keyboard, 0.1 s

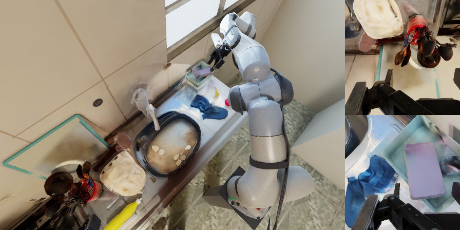R 242 829 753, -48 85 -23, -5 23 97, 78. L -272 564 -81, -33 87 36, -73 0 -68, 88. Camera 1007, 0 90 44, 100 0 0

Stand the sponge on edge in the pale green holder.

R> a1 f3 s1 x1
